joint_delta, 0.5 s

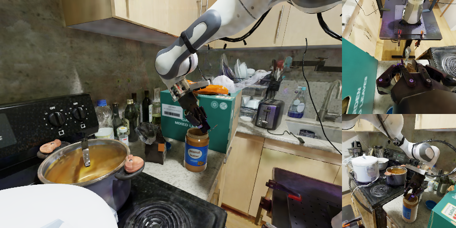R joints 7 28 -17 -98 1 87 -13, 467 -94 197, -65 1 -76, 0 100 1, 37. Camera 283 485 451, 50 -81 -31, -85 -53 2

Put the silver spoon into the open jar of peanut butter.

R498511496565501447498508
